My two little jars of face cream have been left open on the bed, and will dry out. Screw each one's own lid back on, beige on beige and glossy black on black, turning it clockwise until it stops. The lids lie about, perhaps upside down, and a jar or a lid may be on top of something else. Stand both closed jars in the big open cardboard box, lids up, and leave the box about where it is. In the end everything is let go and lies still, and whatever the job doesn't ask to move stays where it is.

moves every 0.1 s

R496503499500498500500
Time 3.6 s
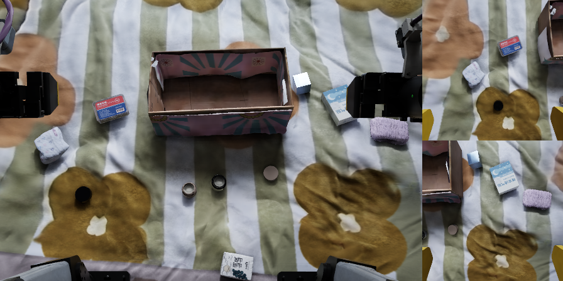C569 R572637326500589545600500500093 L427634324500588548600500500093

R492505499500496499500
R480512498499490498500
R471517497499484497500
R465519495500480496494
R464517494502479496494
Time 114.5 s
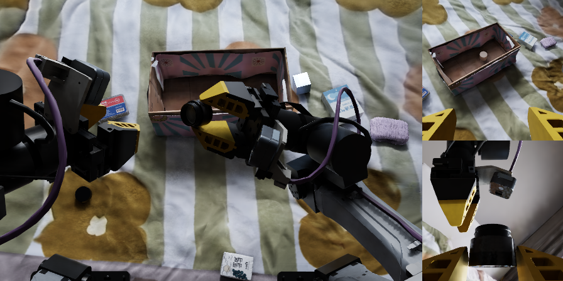C569 R496615307407464501529424558034 L471623308555558561582479446055

R501492502501501503490 L480537503492491506500
R501492502501501503490 L474547503490488507500
R501492502501501503490 L480536501492491506500
R501492502501501503490 L479536502492490506500
R501492503 L478538503491489506500
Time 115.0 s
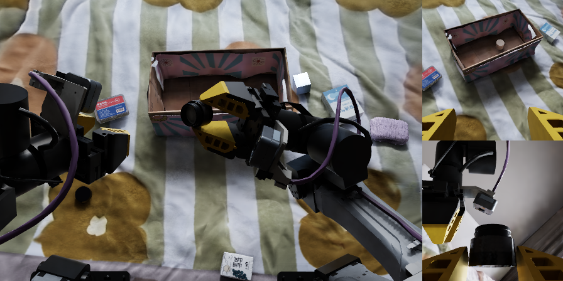C569 R496614307407464501530424558034 L464633310546563562588480457055

R501493503 L473546503489486506500
R501494503 L479536501491489505500
R501496502 L479536500491489505500
R501496502 L477537501491488504500
R501496502 L473545501489486505500
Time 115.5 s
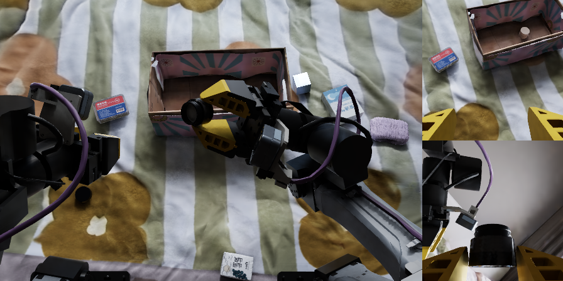C569 R497614307407463501531424558034 L456648312532571563594483472055

R500497502 L479537499490489504500
R500497502 L480536499490489504505
R500497502 L477537500490488504505
R501497503 L472545500489485505500
R501497503 L478536498490489504500
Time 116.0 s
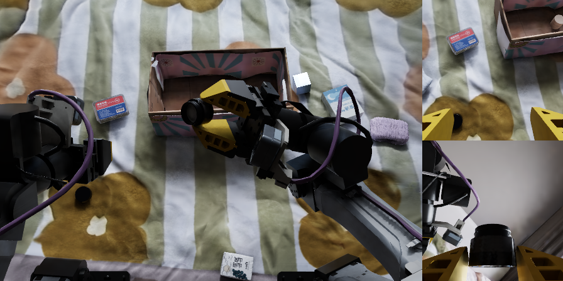C569 R497614307407463501531424558034 L448660313519577561598486487059

R500497502 L479536498490489503500
R500497502 L477538499490488503500
R500497502 L474548499487486504500
R501497503 L480539496488489503500
R501497502 L480537497489489503500
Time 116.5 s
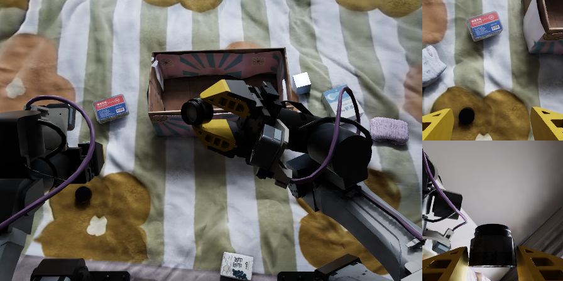C569 R497614307407463501531424558034 L441671315509581558599489500059

R500497502 L478540497488489504500
R500497502 L474549496486487504500
R500497502 L476550494484488504500
R501497503 L479547493484489503500
R500497502 L483541492485491502500
